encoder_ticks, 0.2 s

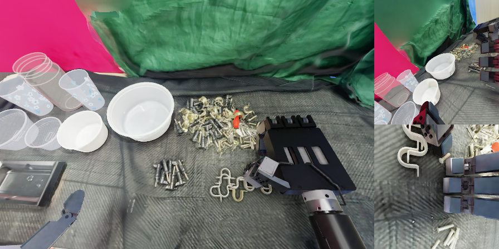R joints 124 -101 -110 -27 74 -44 -71, 522 -27 1, -11 3 -99, -78 62 10, 8, tips -109 -72 126, -89 -86 115, -65 -102 116, -42 -120 110. L joints -84 -43 -144 92 -98 -137 -27, 423 442 169, 94 -1 -35, 0 -100 1, 114, tips -111 41 144, -161 174 130, -136 197 130, -110 216 121. Camera 401 138 418, 49 6 -87, 3 -100 -5
3455,901,799,1739,2894,1548,1240,8,-109,-72,126,-89,-86,115,-65,-102,116,-42,-120,110,1087,1555,410,3098,933,492,1745,114,-111,41,144,-161,174,130,-136,197,130,-110,216,121

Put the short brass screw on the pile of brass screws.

3445,901,810,1706,2902,1557,1213,8,-109,-71,126,-89,-86,116,-64,-102,115,-41,-119,109,1087,1555,410,3098,933,492,1745,114,-112,41,144,-160,174,130,-135,196,130,-110,216,121
